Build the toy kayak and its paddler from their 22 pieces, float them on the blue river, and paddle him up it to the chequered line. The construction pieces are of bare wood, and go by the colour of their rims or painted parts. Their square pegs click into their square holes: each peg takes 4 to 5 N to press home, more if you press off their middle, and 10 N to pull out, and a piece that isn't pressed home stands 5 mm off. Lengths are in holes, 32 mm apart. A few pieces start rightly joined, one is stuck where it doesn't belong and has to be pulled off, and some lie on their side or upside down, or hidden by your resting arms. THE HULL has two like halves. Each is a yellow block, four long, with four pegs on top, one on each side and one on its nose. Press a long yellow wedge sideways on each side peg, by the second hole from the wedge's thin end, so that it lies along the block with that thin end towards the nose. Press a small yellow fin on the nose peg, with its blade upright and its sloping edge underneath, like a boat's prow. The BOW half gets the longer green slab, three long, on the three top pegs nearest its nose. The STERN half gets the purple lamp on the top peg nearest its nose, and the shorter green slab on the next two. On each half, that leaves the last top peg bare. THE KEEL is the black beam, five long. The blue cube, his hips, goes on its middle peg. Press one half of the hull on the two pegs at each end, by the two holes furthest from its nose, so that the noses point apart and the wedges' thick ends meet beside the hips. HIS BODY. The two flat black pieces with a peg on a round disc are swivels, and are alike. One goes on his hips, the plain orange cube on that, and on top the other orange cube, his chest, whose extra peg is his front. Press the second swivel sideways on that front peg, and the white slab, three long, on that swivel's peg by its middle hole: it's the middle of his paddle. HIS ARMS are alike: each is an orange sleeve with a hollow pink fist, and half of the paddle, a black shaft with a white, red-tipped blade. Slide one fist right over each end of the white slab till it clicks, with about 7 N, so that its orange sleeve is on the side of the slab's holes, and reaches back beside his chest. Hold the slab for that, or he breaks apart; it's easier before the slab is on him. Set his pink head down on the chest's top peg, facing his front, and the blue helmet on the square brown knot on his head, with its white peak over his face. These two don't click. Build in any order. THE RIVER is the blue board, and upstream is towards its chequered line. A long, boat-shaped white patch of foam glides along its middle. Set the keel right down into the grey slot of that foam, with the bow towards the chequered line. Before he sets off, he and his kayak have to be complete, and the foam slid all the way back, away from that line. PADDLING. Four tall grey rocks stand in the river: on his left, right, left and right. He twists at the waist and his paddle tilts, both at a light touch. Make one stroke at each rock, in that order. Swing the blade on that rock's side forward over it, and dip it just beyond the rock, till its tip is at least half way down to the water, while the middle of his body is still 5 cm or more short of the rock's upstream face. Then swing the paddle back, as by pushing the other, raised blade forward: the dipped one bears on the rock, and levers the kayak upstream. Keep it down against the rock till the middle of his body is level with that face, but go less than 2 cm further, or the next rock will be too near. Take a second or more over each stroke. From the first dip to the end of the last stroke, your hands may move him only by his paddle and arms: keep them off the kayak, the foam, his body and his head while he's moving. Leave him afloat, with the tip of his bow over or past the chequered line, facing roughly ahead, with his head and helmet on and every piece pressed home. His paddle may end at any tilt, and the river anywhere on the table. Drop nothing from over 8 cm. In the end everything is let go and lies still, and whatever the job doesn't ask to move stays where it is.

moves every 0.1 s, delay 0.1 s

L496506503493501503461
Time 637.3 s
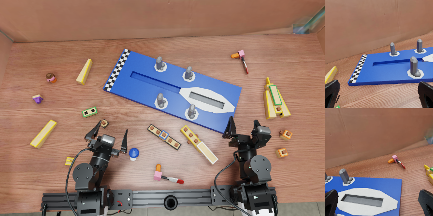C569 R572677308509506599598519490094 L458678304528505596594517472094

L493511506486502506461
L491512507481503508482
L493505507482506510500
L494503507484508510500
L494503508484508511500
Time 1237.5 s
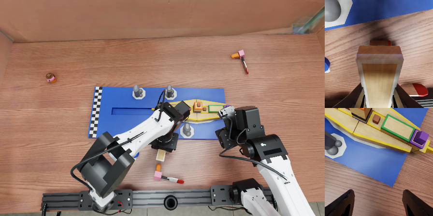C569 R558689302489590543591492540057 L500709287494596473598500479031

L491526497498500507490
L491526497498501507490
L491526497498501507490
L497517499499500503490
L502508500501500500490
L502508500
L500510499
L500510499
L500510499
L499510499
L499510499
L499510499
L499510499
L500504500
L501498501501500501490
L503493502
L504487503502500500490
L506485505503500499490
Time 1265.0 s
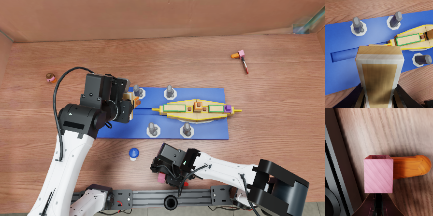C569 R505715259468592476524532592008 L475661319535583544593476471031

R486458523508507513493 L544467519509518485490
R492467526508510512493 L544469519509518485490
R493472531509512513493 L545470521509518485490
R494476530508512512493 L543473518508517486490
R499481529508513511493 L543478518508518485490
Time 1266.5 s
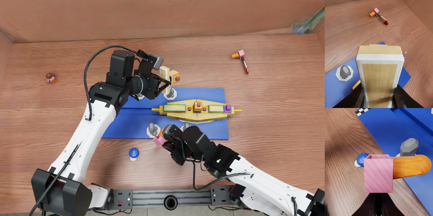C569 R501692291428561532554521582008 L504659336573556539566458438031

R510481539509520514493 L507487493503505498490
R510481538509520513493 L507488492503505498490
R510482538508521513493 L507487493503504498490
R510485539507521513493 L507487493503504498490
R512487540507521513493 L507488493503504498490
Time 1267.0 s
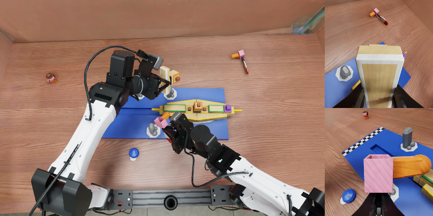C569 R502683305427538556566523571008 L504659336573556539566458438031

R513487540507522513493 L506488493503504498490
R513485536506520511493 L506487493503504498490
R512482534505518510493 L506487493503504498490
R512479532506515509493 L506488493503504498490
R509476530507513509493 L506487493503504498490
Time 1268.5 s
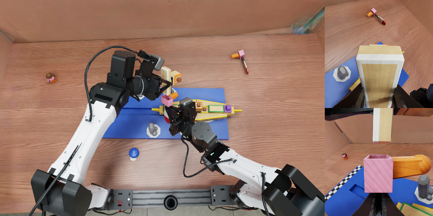C569 R505677321440517578579529554008 L505659335574556538564457437031

R504501501500501500493 L503491498503502499490
R504501500 L502491498503502499490
R503499501 L502491498503502499490
R502497502 L502491498503502499490
R502497502 L502491498503502499490
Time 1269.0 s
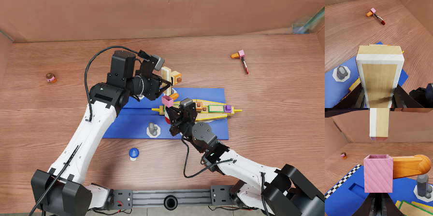C569 R505678321440518578579529554008 L505658335574555538564457437031

R502497502 L502491498503502499490
R502497502 L502491498503502499490
R502497502 L502491498503502499490
R502497502 L502491498502502499490
R502497502 L502493499
R501497501 L502494500
R500497500 L502494501
R500497500 L501495501
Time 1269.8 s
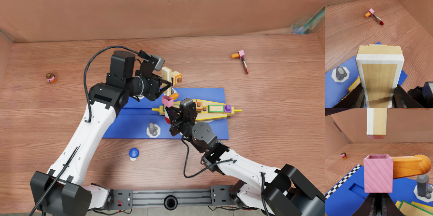C569 R505678321440518578579529554008 L505657334575555537563457435031

R501497501 L501495501
R501497501 L501495501
R500498500 L501495501
R500497500 L501495501
R500497500 L501496501
R501498501 L501498500
R501498501
R500498500
R500498500
R500498500
R501498501
R501498501
R500498500
R500498500 L500503499
R500498500 L501506498500500499490
R501498501 L501509496
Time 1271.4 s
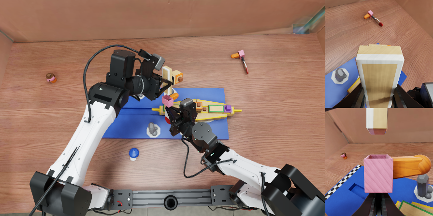C569 R505678321440518578579529554008 L506656335576553538562458434031

R501498501 L500511495
R500498500 L500512494497500499490
R500498500 L501510495497501498490
R500498500 L500513495496500499490
R500498500 L498515495497499500490
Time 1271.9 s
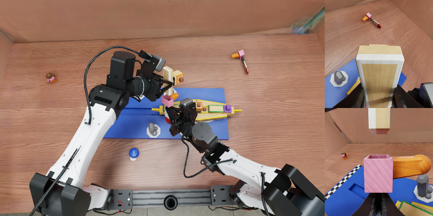C569 R505678321440518578579529554008 L507656334577552537561458432031

R501498500 L497515496497498501490
R501498501 L498513496497498501490
R500498500 L498510498497498501490
R500498500 L498510499497498501490
R500498500 L497511499497498501490
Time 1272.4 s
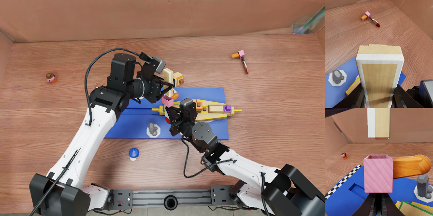C569 R505678321440518578579529554008 L507657333577552537560458432031

R501498501 L497511499497498501490
R500498500 L497511499497498501490
R500498500 L497511499497498501490
R500498500 L497511499497498501490
R501498501 L497509500497498500490
R501498500 L498505501
R500498500 L498502502
R500498500 L498502502
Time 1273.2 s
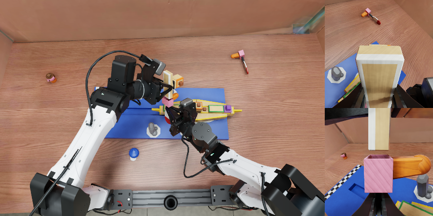C569 R505678321440518578579529554008 L506659332577553536561457434031

R500498500 L498502502
R500498500 L498502501
R501498501 L498502501
R501498501 L498502501
L498501502
L498501502
R500498500 L499501501
hold
R500498500 L499501501
L498501502
L498501501
L499501501
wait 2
L498501501
L495501503500498501490
L493501505
L492501506500497501490
L495501503
L498501501500499500490
L500501499
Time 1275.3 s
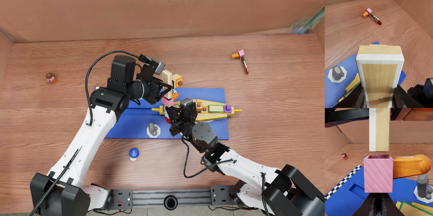C569 R505678321440517578579529554008 L506660333576553537562456435031

hold
hold
hold
hold
L500501500
L500502499
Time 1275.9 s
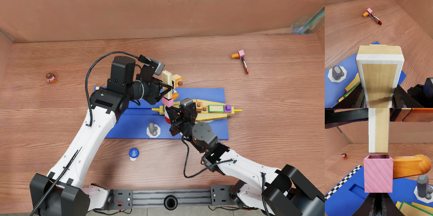C569 R505678321440517578579529554008 L506660333577553537562456435031

L500503499
L500503499499500501490
L500504499
L500504498
L499507498498501501490
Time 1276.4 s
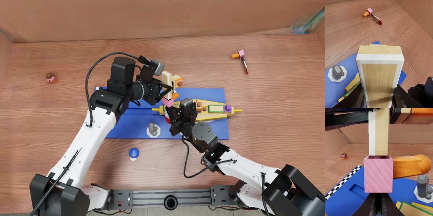C569 R505678321440517578579529554008 L506661332576553537562456435031

L499507498
L499509497498501502490
L500512496497501502490
L499513495497501502490
L499516495496501502490
L499516496496501502490
R501499501 L499517496495501502490
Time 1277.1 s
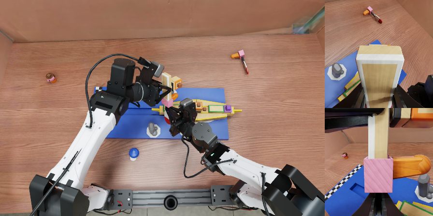C569 R505678320439518577578530555008 L505662331576553536562455436031

R502492504502503501493 L500515496496501502490
R502486506504503502493 L501515496497501502490
R502482508505504503493 L502515496497501502490
R502478508505504504492 L503515495497502502490
R502476509506504505493 L502517495496502502490
